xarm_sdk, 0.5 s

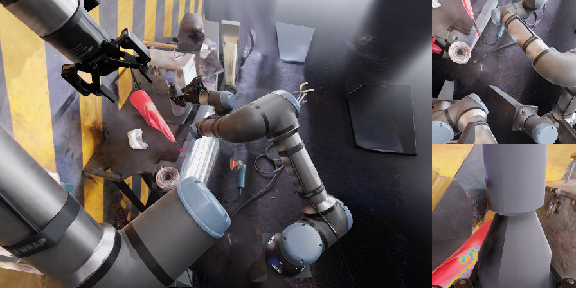R 756 180 1039, 46 85 -25, 87 -48 -3, 66. L 241 163 1530, 11 -33 -94, 19 -92 34, 87. Camera -126 5 1850, 57 -2 -82, -6 -100 -2
right.set_servo_cartesian([756.1, 180.3, 1038.7, -173.2, -75.2, 54.4])
right.set_gripper_position(640)
left.set_servo_cartesian([241.4, 162.7, 1530.0, 160.0, -2.0, 12.5])
left.set_gripper_position(844)

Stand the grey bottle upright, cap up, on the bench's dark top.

right.set_servo_cartesian([756.2, 181.5, 1031.1, -173.2, -75.2, 54.5])
right.set_gripper_position(263)
left.set_servo_cartesian([241.4, 162.6, 1530.0, 160.0, -2.0, 12.5])
